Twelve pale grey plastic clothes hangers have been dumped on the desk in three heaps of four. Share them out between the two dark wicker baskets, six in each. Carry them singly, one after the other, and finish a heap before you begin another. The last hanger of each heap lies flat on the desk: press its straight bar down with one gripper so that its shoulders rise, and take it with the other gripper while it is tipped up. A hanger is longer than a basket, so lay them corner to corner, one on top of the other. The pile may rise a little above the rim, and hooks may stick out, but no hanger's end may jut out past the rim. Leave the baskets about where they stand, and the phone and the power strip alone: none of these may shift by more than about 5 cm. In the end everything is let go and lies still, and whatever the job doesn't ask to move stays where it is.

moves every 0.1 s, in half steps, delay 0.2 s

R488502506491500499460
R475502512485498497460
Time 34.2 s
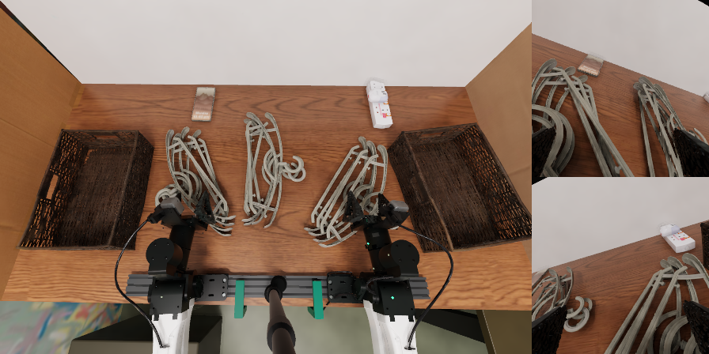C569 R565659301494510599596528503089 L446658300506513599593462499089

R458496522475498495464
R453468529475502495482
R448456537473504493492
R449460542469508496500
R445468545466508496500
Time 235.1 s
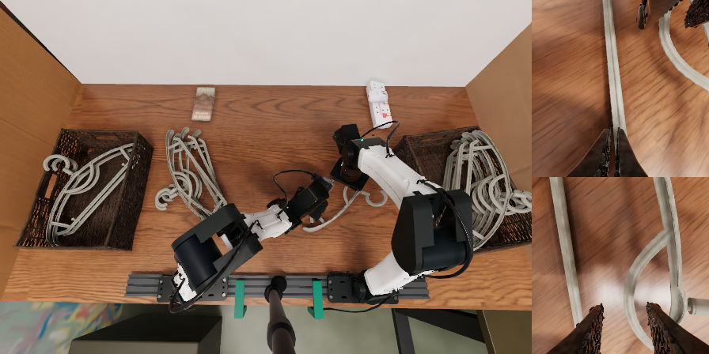C569 R565690317522598505581485443031 L542695308556570544575480437007

R504516483
R505520482
R504522481
R504522481494498501500
R504520481494498501500
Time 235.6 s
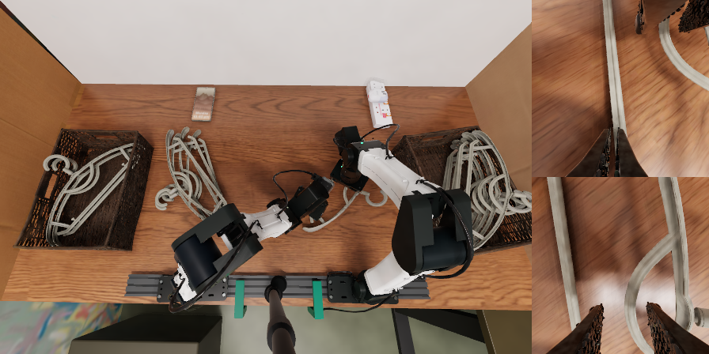C569 R565693318521597507581486444031 L542695309556570544575480437007

R503518478492498502500
R502516477492498502500
R500516478493498500500
R500516478493498500500
R500516478493498500500
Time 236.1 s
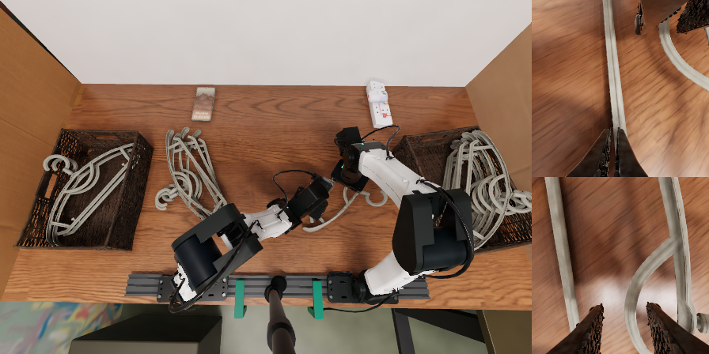C569 R565693318521598508581487443031 L542695309556570544575480437007

R500512483494498501500
R500506490
R501504496
hold
hold
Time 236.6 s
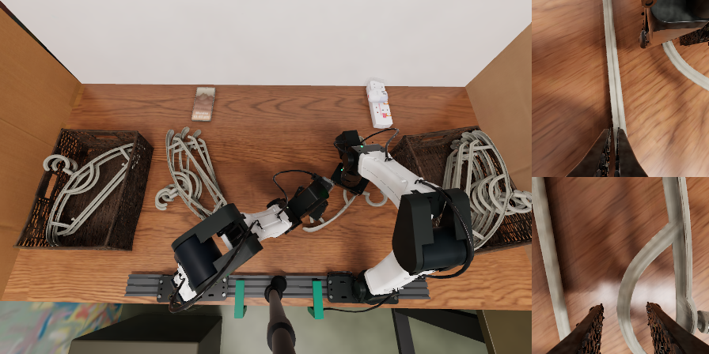C569 R566695315520598505582486444031 L542695309556570544575480437007

hold
R500500500500500500468
R500498500500500500468
R500500500500500500489
R500500500500504500490
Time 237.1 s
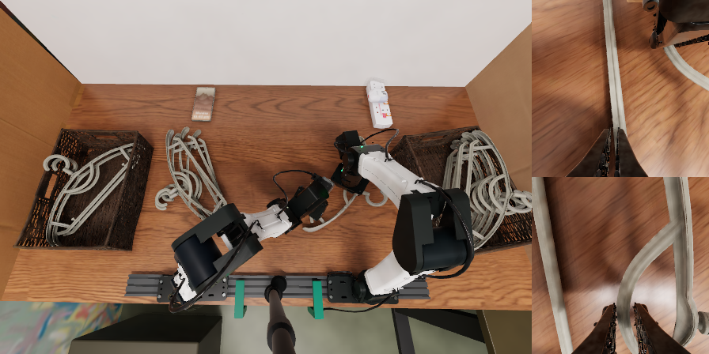C569 R566695315520598505583485446011 L542695308556570544575480437007

R500500500501504498490
L490488493
L480474486
R500482500 L466448479500500500510
R500466500 L462418481502500497510
R499436504 L476362496510500485506
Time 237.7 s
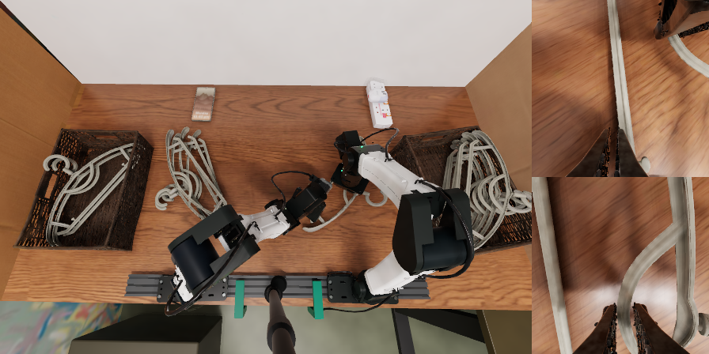C569 R566695315520598505583485446011 L536699304551576540577481438011

R498408513507500500490 L483326507516500480500
R496418524512496501490 L505342525523498474500
R497408529516496501490 L503350531524498475500
R497402522512494501490 L493364524520498482500
R498402520513494502490 L492362526520498485500
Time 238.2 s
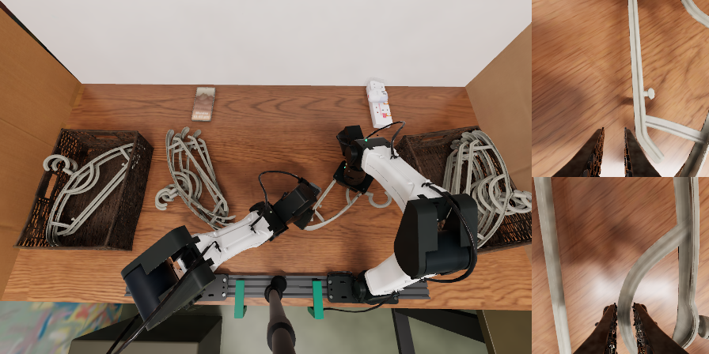C569 R566687313521598500581482444010 L528685298551578536576479438017

R497408525516494501490 L503356534525498478500
R496432519513494502490 L517372539526498477500
R497452515512494501490 L526386543526498477500
R498464513512494501490 L529396539525498478500
R498464510512494501490 L529400539524498480500
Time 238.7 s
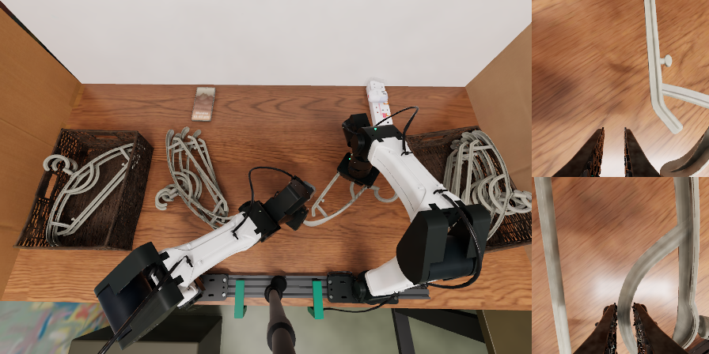C569 R566677315521598501581483443010 L522679296549580535576480438017

R498464510509494501490 L528400541524498480500
R499466509509494501490 L529398542525498478500
R498470513509494501490 L523412533523498482500
R499482509507494500490 L514444522515498489500
R499492504 L504476512508498496500
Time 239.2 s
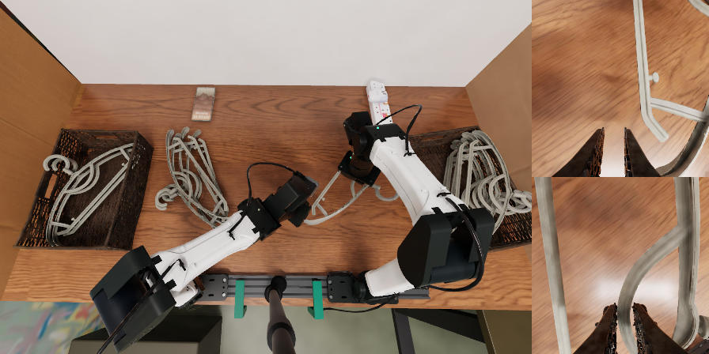C569 R566674316521598504581485443010 L525669300555573540574479437017

L500496507
L499498504
hold
hold
hold
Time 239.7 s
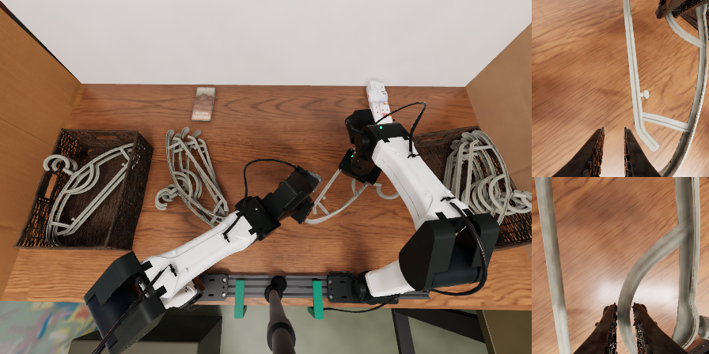C569 R566673316520598506582486445010 L526666301556571543574480436017

hold
R518490495499498497490 L483498503493494500515
R535480495498498496490 L467498506488490499515
R561466493500496493490 L448494508481486499507
R577458497501494491490 L439488507478482497500
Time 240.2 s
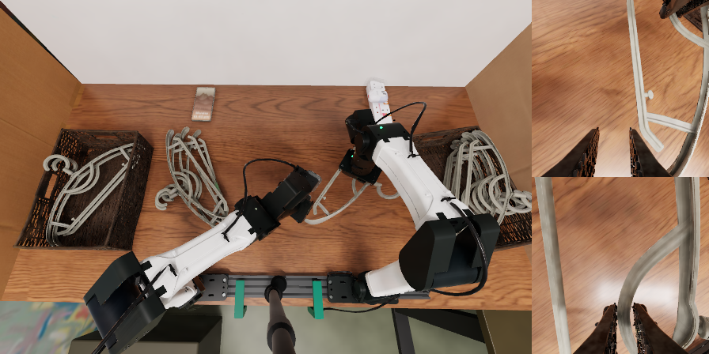C569 R567672315520598505583485445010 L523667302554572543576480439031

R572458498502490490490 L447490502477484494500
R574462498501488488490 L452486503478484492500
R577464495498488489490 L448488501476484493500
R585462493498488489490 L443490502473482493500
R558472497498490492490 L467490499481488492500
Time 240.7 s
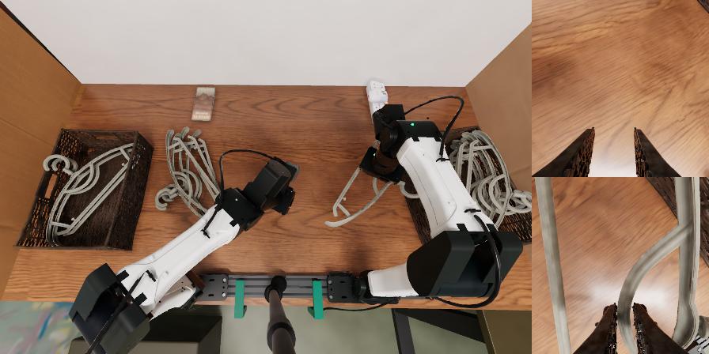C569 R582665314525597505583481448010 L509665305546579541584475453031

R559474495498488492490 L468490500481488492500
R566474492497488491490 L458492498477486494500
R584468488497490491490 L443490502475482495500
R561474493498492492490 L467488499483488493500
R561474493498490492490 L468488500486488493500
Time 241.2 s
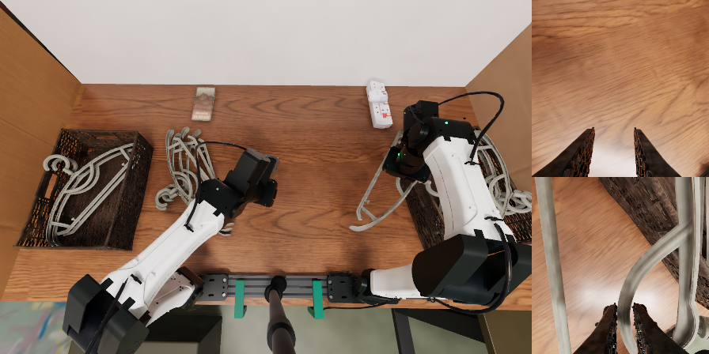C569 R596659312529596504584477452010 L497664307541584536590470467031

R566474492496490492490 L460490499482486495500
R584470488495490489490 L443490502476480496500
R561480493496492492490 L467490502485488494500
R561486493493490493490 L469492503485488494500
R568486493493490493490 L458496500481486496500
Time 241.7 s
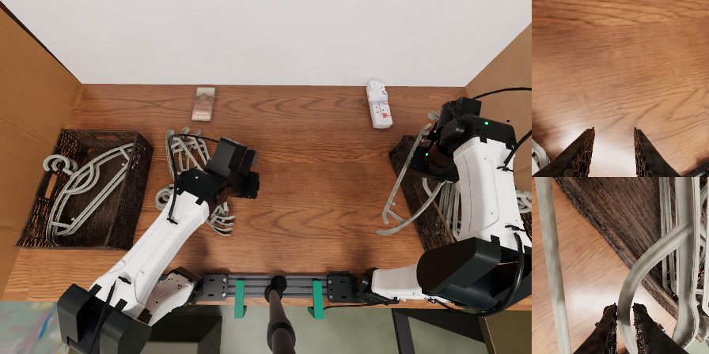C569 R609653309534594505585472455010 L486662309536587534593468482031

R584482490490490493490 L443498505478482497500
R562496494489492495490 L466502503483488496500
R561502496488490496490 L466506503482490497500
R568502496487490498490 L458508500478486500500
R587494494488492496490 L444506507478482500500
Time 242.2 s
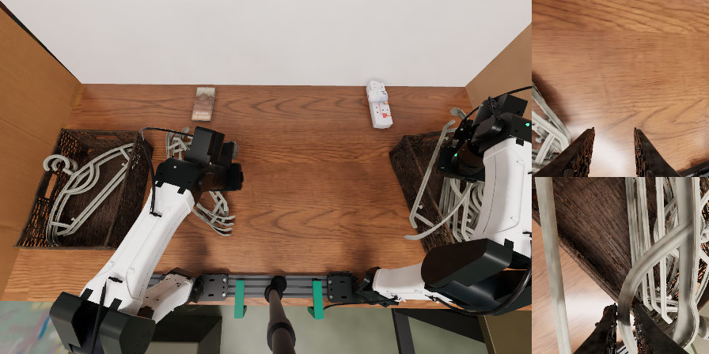C569 R621648308538592506585468459010 L475659310533590530594467496031

R563502497490494498490 L465506505482488497500
R560502498488492499490 L465506505482488497500
R569498499487492501490 L458506505481486499500
R587494497487492498490 L444506507478482500500
R563506500490494500490 L465508505484488499500
